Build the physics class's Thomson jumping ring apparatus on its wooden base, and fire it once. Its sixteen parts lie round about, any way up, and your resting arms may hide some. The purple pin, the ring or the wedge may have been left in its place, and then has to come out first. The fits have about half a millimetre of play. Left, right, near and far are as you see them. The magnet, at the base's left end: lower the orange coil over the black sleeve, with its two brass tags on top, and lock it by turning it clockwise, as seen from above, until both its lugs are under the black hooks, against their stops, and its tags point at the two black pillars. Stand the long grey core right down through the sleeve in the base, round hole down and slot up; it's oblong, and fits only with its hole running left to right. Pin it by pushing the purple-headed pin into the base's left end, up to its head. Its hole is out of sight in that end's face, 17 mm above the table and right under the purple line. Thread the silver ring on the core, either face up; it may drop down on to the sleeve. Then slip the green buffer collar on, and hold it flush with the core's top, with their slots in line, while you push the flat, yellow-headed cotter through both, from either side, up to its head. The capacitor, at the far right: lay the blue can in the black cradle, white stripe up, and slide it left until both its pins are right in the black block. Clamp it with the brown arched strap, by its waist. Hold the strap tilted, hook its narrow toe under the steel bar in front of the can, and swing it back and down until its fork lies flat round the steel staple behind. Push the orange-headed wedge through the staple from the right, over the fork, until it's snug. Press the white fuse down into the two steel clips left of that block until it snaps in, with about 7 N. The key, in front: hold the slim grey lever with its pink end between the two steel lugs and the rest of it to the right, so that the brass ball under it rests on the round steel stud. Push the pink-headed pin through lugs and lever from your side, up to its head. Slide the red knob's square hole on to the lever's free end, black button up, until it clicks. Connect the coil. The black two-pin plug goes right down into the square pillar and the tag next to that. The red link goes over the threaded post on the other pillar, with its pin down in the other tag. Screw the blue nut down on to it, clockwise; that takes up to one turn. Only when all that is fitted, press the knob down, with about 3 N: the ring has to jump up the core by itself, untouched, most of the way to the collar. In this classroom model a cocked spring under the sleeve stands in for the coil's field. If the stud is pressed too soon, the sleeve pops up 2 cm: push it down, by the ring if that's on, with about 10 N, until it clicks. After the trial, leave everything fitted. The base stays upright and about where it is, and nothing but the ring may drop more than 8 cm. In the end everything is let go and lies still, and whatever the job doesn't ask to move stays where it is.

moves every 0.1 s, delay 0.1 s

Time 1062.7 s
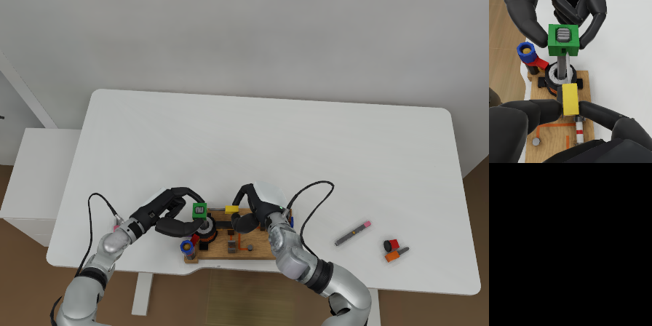C563 R489751347437577508505493600016e546719290 L464751346596527501498504600037e413715281

R505498497496501494490
R504500497497501496490
R502501498
R502501499
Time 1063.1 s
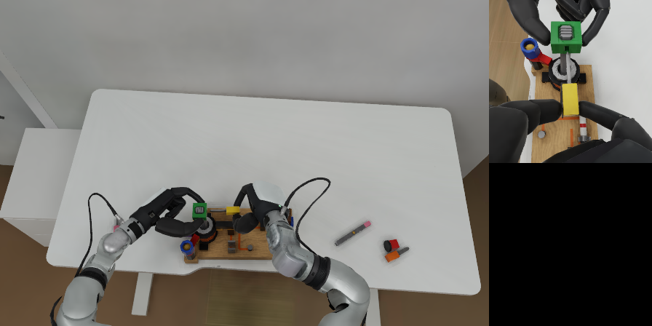C563 R490750346441580507505496600016e545717291 L464751346596527501498504600037e413715281

hold
hold
hold
hold
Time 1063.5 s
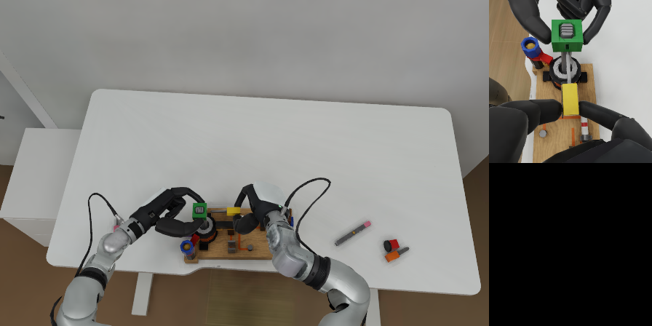C563 R490750346441580506505496600016e545717291 L464751346596527501498504600037e413715281

R499500501
R499501501
R498501502499500501490
R498501502
R496500502
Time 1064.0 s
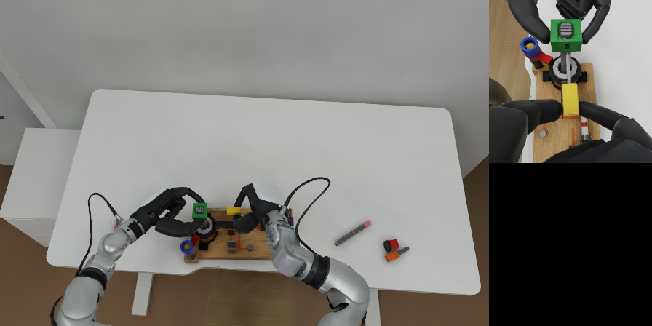C563 R490750346441580506506497600016e545717292 L465751346596527501498504600037e413715281

R495500501
R494500501
R495501501
R495500501500500500490
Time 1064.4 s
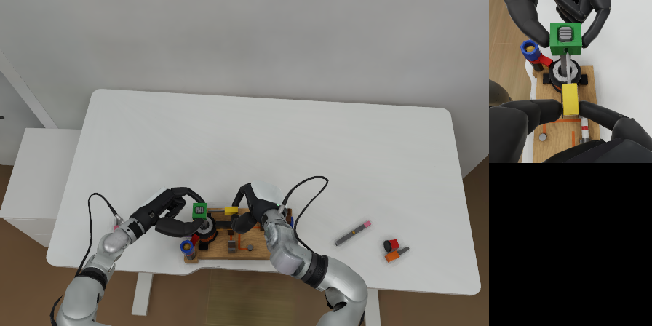C563 R488750346440580504505498600016e544717292 L465751346596527501498504600037e413715281

R497498500
R497498501
R496500501
R494500502
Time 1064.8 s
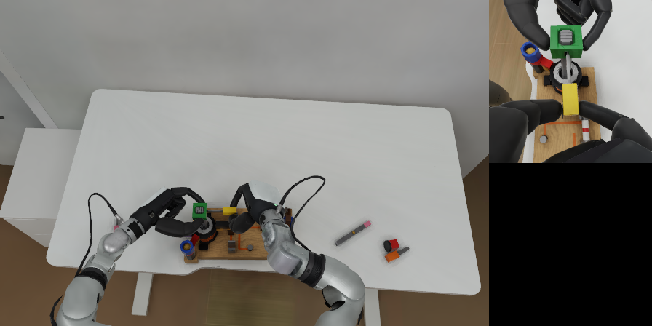C563 R487750346440580504505498600016e542717293 L464751346596527501498504600037e413715281

R495501502
R495499502
R495498501
R494499501
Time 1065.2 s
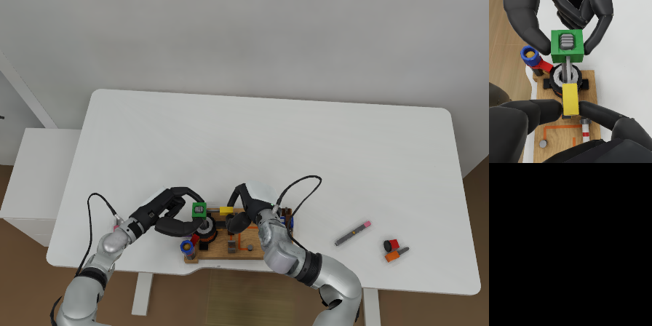C563 R486750346441580504505499600016e541717294 L464751346596528501497504600037e413715281

R492499501
R500500500500500500490
R500500500
hold
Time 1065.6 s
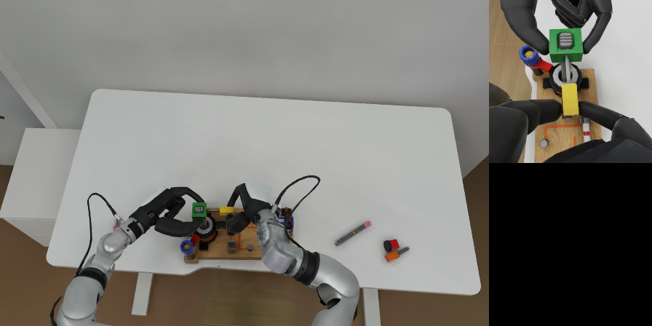C563 R486751346441581504506499600016e540717294 L464751346596527501498504600037e413715281

hold
hold
R496501500 L500501500
R493502500 L500502500
R495502501 L500502500
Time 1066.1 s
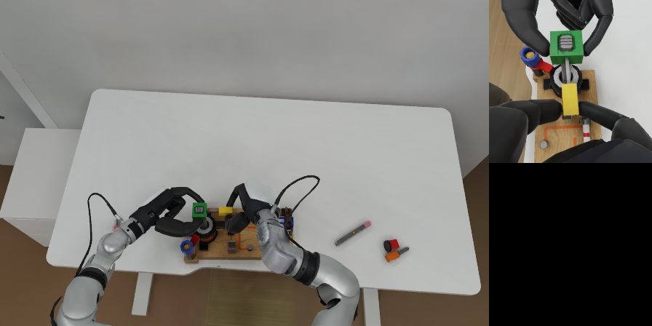C563 R485751346441581505506498600016e540717294 L464751346596527501498504600037e413715281

R496503500 L500503499
R500500500 L500500500
hold
hold
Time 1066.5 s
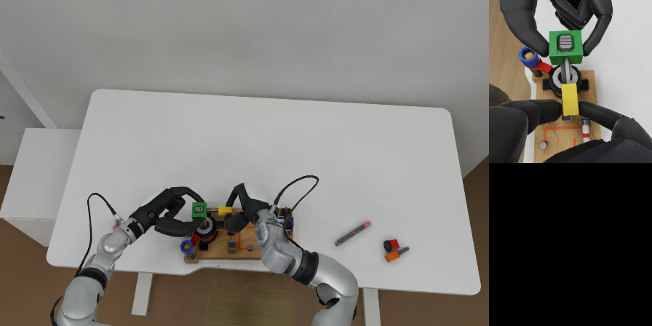C563 R485751346441581505506499600016e540717294 L464751346596527501498504600037e414715281

hold
hold
R497501500 L500501500
R494502500 L500502500
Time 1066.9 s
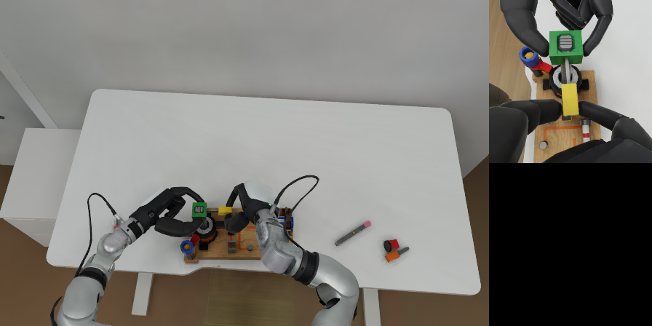C563 R485751346441581505506499600016e540717294 L464751346596527501498504600037e414715281

R494503500 L500502500
R500500500 L500500500
R500500500
R498500499
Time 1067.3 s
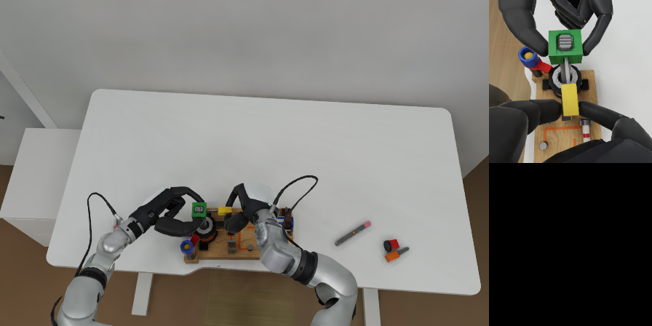C563 R485751347441581505506499600016e540717294 L464751346596527501498504600037e414715281

hold
hold
R501500499
R504500499
R504500499
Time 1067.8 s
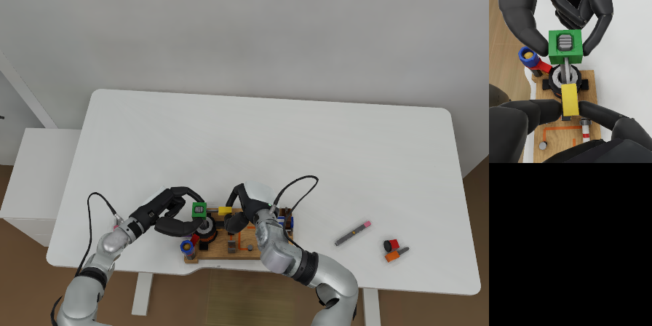C563 R485751346441581505506498600016e540717294 L464751346596527500499504600037e414715281

R505500500
R507500500
R509499500
R509499500
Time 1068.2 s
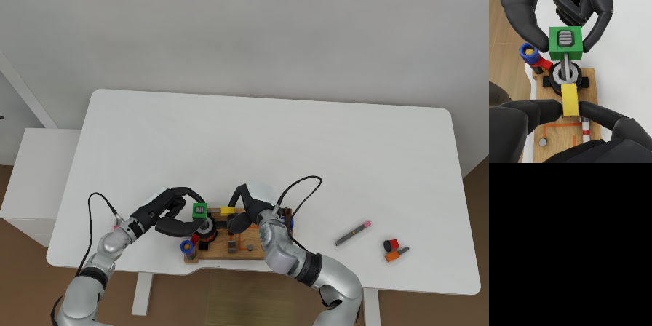C563 R488751346441581505505498600016e542717293 L464751346596527500498505600037e414715281

R506499500
R503500500
hold
hold
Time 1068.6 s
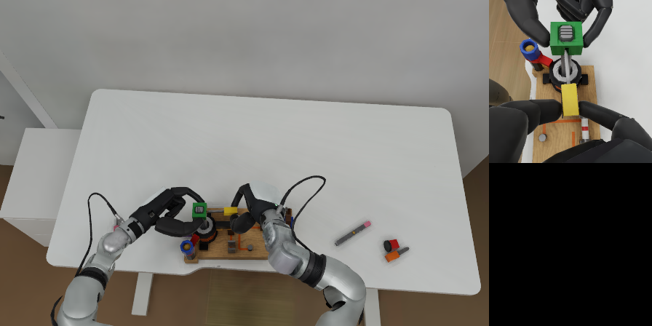C563 R488751346441581505505498600016e543717293 L464751346596527501498505600037e414715281

R502500500
R502500500
R502500500
hold
hold
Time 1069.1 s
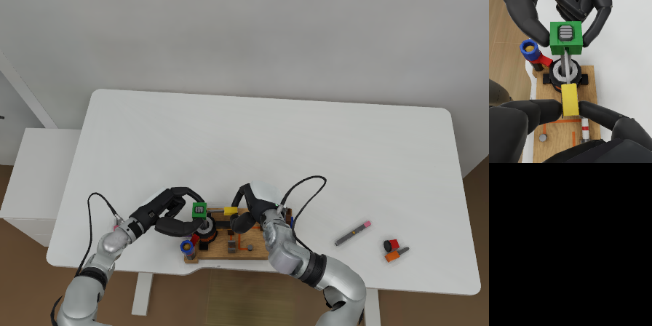C563 R488751346441580505505498600016e543716293 L464751346596527501498504600037e414715281

hold
R500500500498501498490
R500499499497501496490
R501498499497502494490
R500499498497501494490
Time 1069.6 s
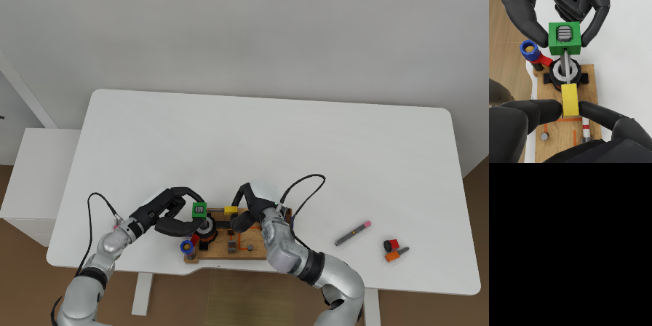C563 R489750347443582504507500600016e542715294 L464751346596527501498504600037e414715281

R498501498497501496490
R498502499
R496503500
R496502501
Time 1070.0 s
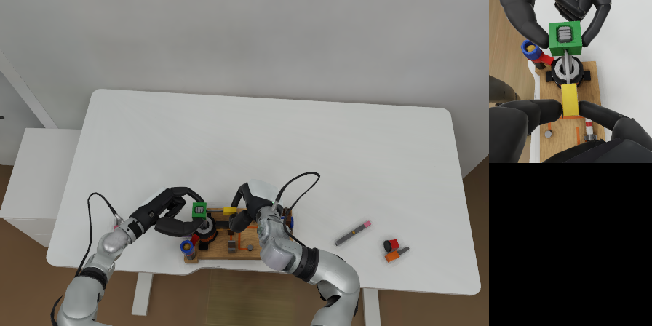C563 R488750346445584502508503600016e539714296 L464751346596527501498504600037e414715281

R495500500
R496498500
R495498501
R494499501
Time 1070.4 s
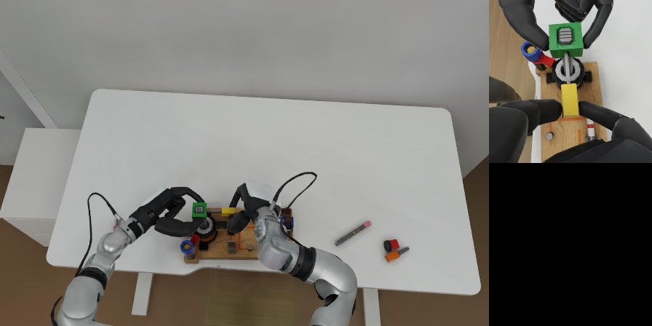C563 R487750346446584502509503600016e538713296 L464751346596527501498504600037e414715281

R493499501e497494503
R493500501e497493503
R492500499
R492498499
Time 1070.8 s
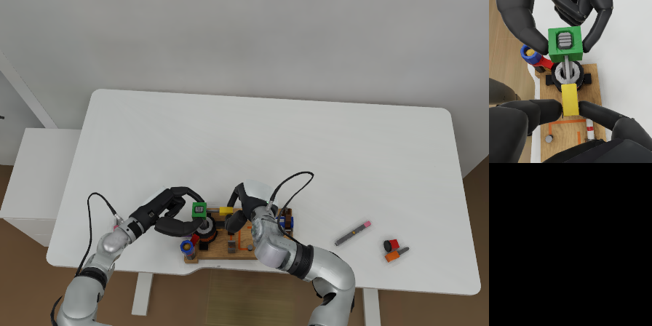C563 R485750346446584502509503600016e537712297 L464751346596527501498504600037e414715281

R493499500
R491500500
R491500500
R500500500500500500490
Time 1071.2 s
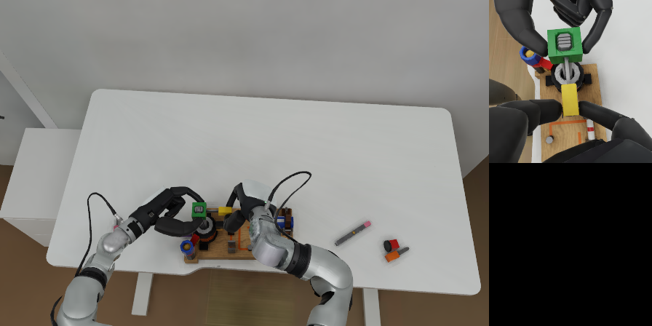C563 R485750346447585502510504599016e536712298 L464751346596527501498504600037e414715281

R500500500
hold
hold
hold
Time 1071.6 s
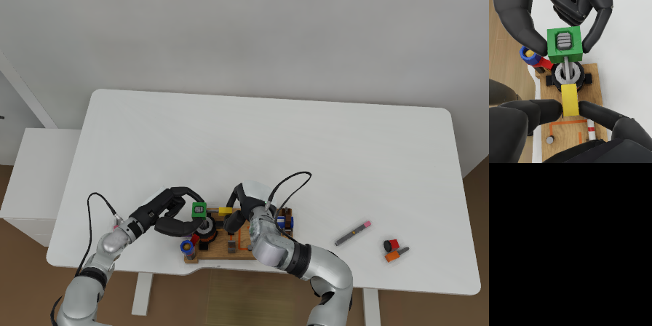C563 R485751346447585502510504599016e536712298 L464751346596527501498504600037e414715281

R496501500 L500502500
R493502500 L500503500
R493502500 L500503500
R500500500 L500500500
R500500500500500500490
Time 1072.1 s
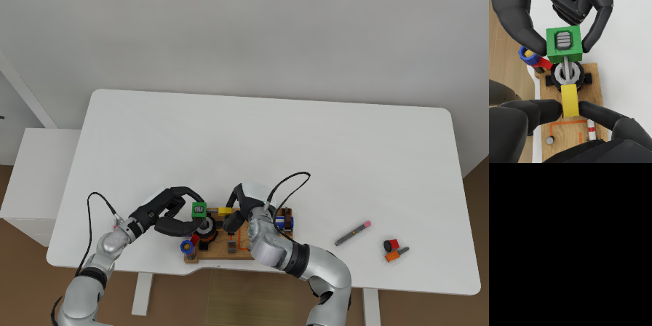C563 R485751346447585502511504599016e536712298 L464751346596527501498504600037e414715281

hold
hold
hold
hold
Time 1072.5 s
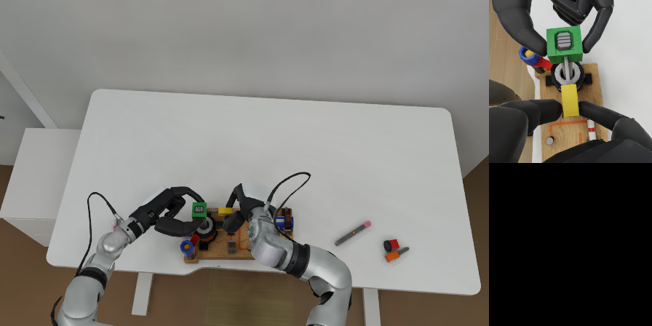C563 R485751346447585502510504599016e536712298 L464751346596527501498504600037e414715281

R500499500500500499490
R500498500501499497490 L500499500
R501497500501499497490 L500499499
R501497500501499496490 L500498499
R501496500501499496490 L500498499
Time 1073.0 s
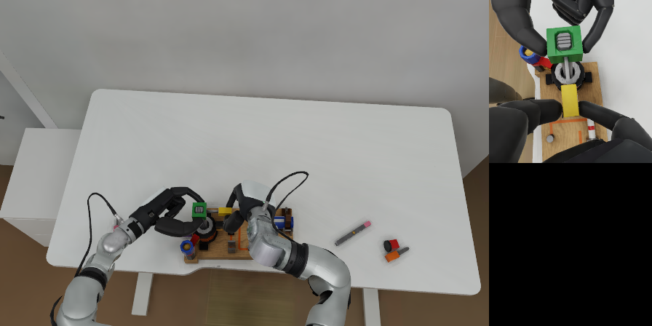C563 R485750346449586502510504599016e535711298 L464750346596527501498504600037e413715281

R502497500501499496490 L500498499
R502498500501499497490
R502497500501499496490 L500500500
R502498500501500497490e501489502
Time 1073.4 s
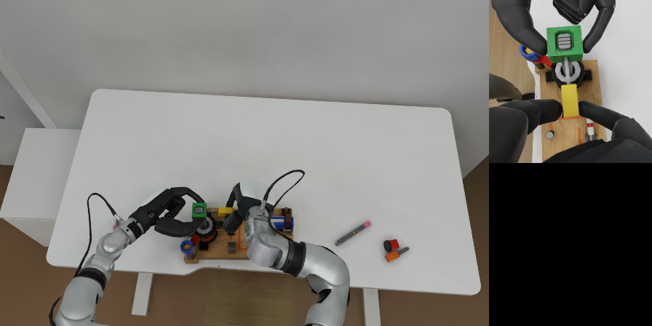C563 R485749346454589502509502600016e534709299 L464750346596527501498505600037e413714281

Re502490501
hold
hold
hold
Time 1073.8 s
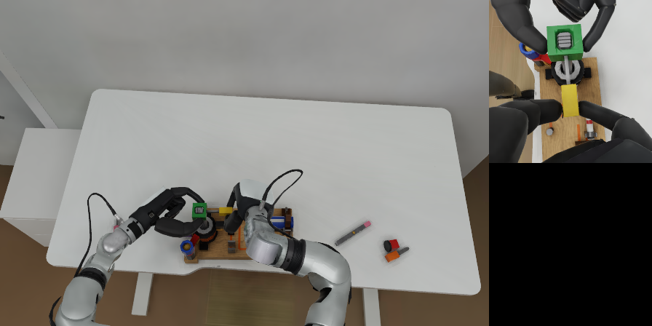C563 R485749346454589503509502600016e534707299 L464750346596527500498504600037e413714281

hold
R499499501
R498500501
R497500501
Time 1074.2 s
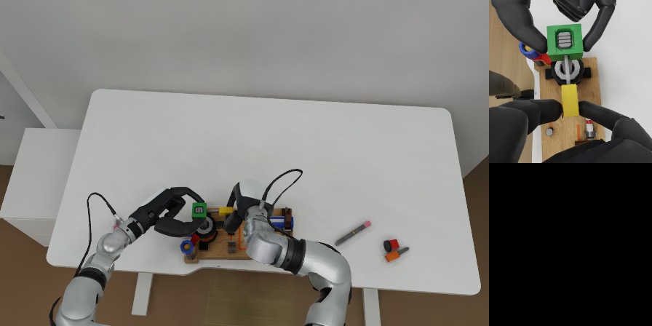C563 R485749346454589503509502600016e534707299 L464750346596527501498504600037e413714281

R496500500
R495500500
R495500500e499494501
R494500500e498493501
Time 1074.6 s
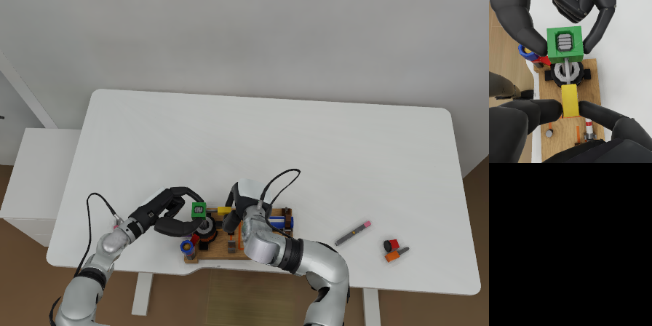C563 R484749346455589503509501600016e533706300 L464750346596527501498504600037e413714281

R493501499
R492501500
R492500500
R493500500
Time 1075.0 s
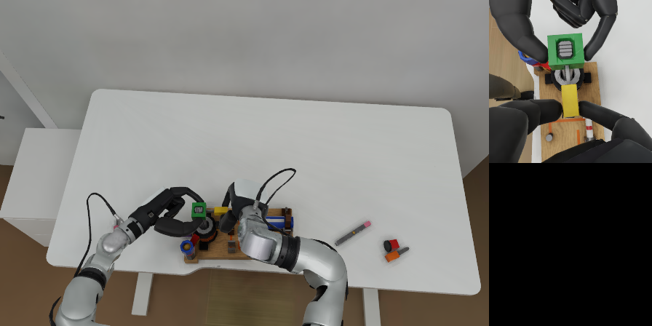C563 R481749346455589503509501600016e531705300 L464750346596528501498504600037e413714281

R494500500
R495500500e498492501
R495500500e498490501
R493501499
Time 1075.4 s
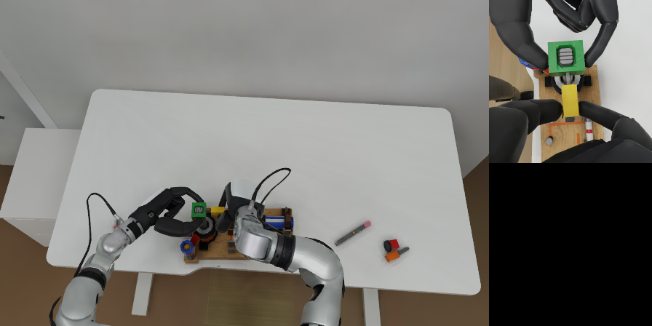C563 R480749346455589503509501600016e529704301 L464750346596528501498504600037e413714281

R492501500
R491500500
R500500500500500500490
R500500500
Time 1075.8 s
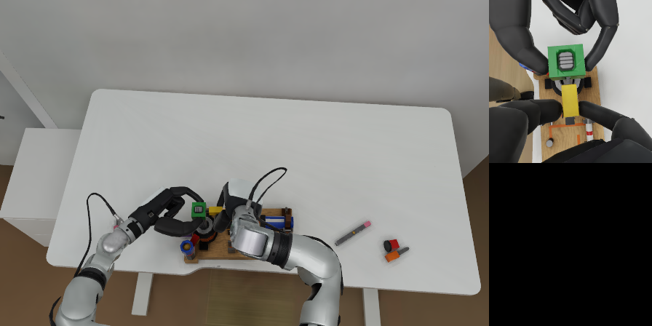C563 R479749346456590503509501600016e529703301 L464750346596528501498504600037e413714281

hold
hold
hold
L500500500500500500525
L500501500500500500525
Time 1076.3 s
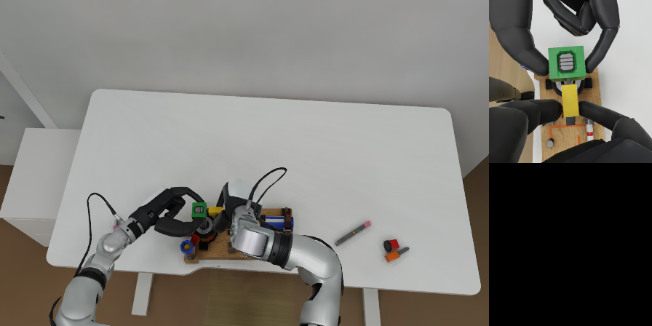C563 R479749346455589503509501600016e529703301 L464750346596527501498504600042e413715281

L499501500500500500517
L499500501500499500506
hold
hold
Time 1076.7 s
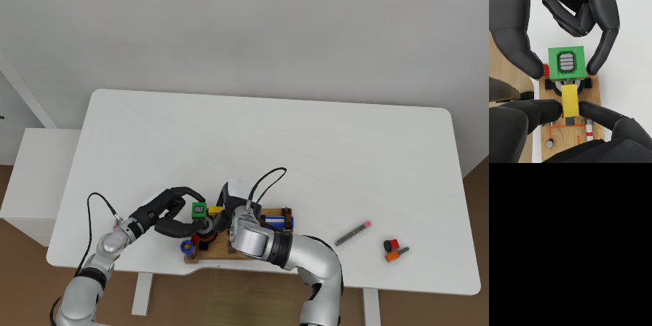C563 R479749346455589503509501600016e529703301 L464750346596527501498504600049e413715281

hold
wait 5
R497500499
R495499498500499501490
R494498497500498502490
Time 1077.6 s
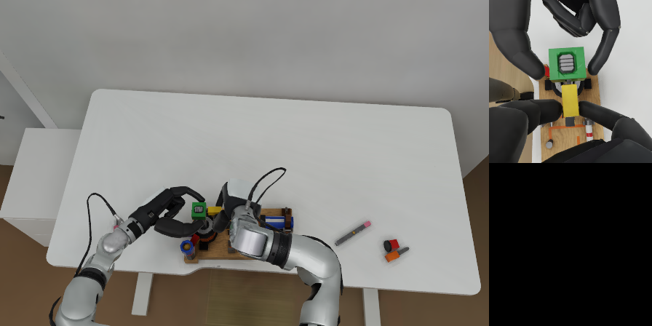C563 R478749346455589503509501600016e528703301 L464750346596527501498504600049e413714281

R492498496499497502490
R492498497499498502490e499490500
R491498497e498489500
R490498497
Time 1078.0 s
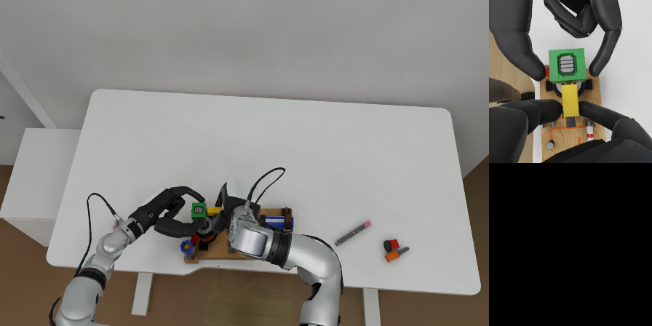C563 R478749346455589502509502600016e528702301 L464750346596527501497504600049e413714281

R490498498
R490498498
R489498497500497502490
R488498497500497502490
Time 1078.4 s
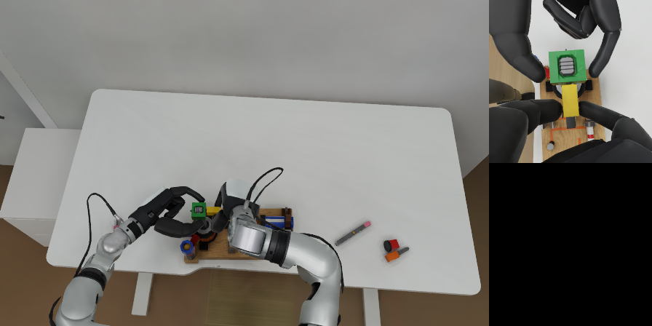C563 R477749346455589503509502600016e528700301 L464750346596527501497504600049e413714281

R488498497500497502490e496492500
R492498498500498501490e497491500
R495500499500499501490
R498500500500500500490
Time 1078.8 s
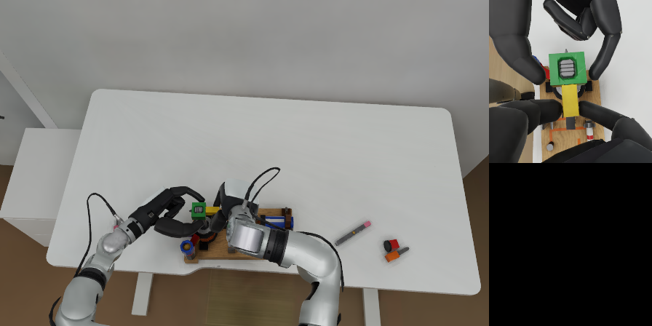C563 R477749346456590503509501600016e527699301 L464750346596527501497504600049e413714281

R500500501
hold
hold
hold
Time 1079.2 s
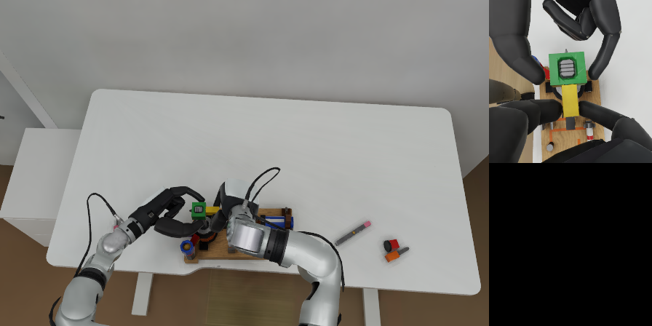C563 R477749346455589502509502600016e527698301 L464750346596527501497504600049e413714281

hold
R499500500500500500525
R500500500500500500525
R500500500500500500513
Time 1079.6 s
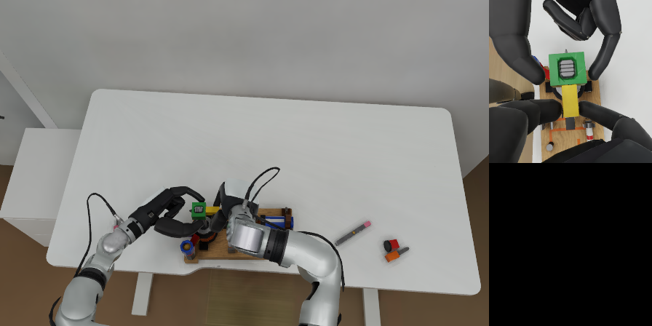C563 R476749346454589502508501600028e527698301 L464750346596527501497504600049e413714281

R503501500500501499505
R504501501
R503501501
hold
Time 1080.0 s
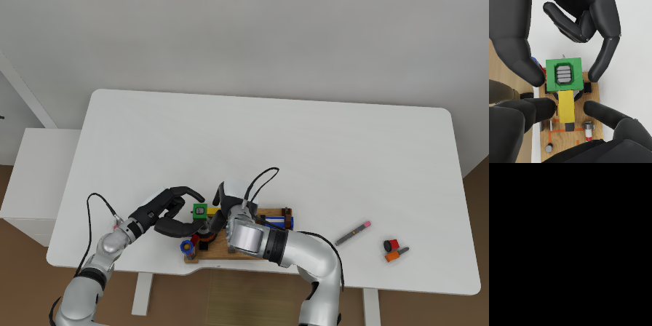C563 R477749346456590503508501600029e527698301 L464750346596527501497504600049e413714281

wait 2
R501493499
R503486499
R513475498501497498500
R522469497502495496500
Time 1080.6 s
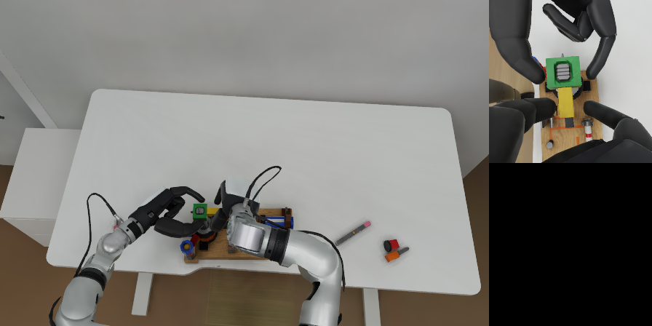C563 R479745346456590503508501600029e530694300 L464750346596527501497504600049e413714281

R531478495503492492496
R537492496503491490500e528477484
R538501495503489489500
R526503497502492492500
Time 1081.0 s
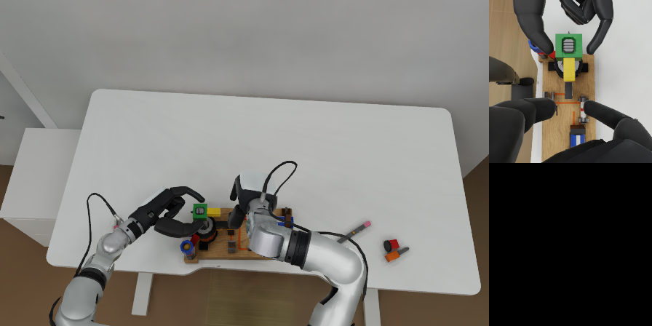C563 R493738345465594503499497600029e539686295 L464750346596527501497504600049e413714281

R525507496502492492500
R530508498502491491500
R539507499504490490500
R526506499503492492500
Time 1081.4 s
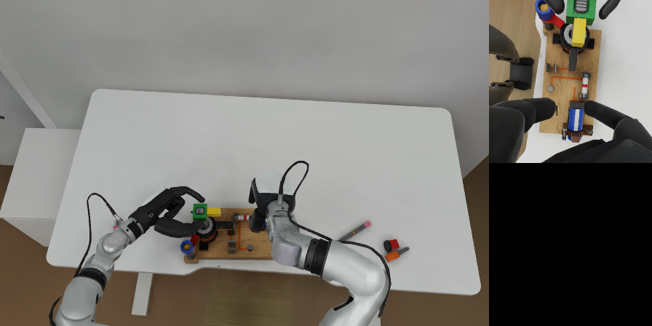C563 R503740344473596502491495599029e546684290 L464750346596527501497504600049e413714281

R525509498503491492500
R531513498503491491500
R538514498504490490500
R525512498502493492500
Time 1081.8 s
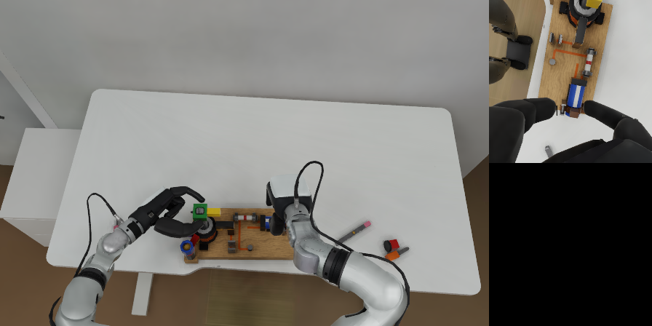C563 R514743343482598504481493598029e552683284 L464750346596527501497504600049e413714281

R524513497502492492500
R530516498503492492500
R538519498503491490500
R526514498502493493500
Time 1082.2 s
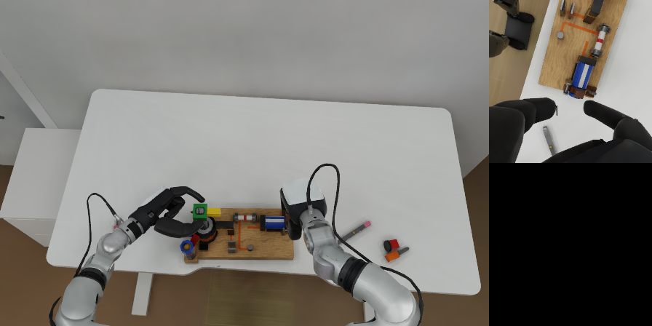C563 R525748341492600505470493595029e557685278 L464750346596527501497504600049e413714281

R525514499502493493500
R530518499503493492500
R537521499503492491500
R527515500502495493500
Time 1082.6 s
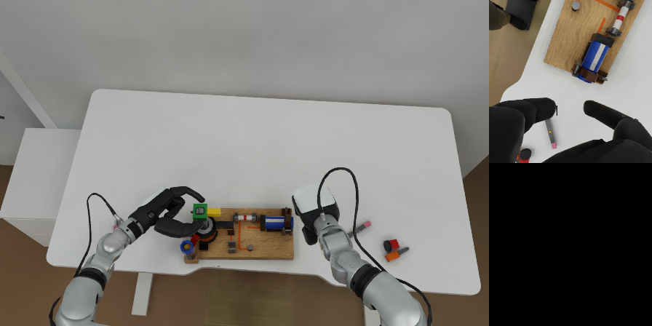C563 R534753340499600507461493592029e559686275 L464750346596527501497504600049e413714281

R526516499502495494500
R529520499503494493500
R536525498503493492500
R526517499502495494500
